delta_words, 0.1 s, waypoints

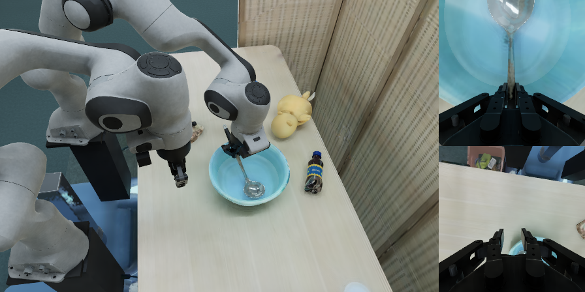R -98 655 433, 0 100 0, -31 0 95, 30. L 60 877 673, -12 98 17, -88 -2 -47, 12. Camera 962, 0 78 62, 100 0 0

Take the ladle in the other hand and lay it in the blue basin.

R right 0 tipaway 0 L right 3 down 2 near 4 ccw 1 tipright 1 open 28
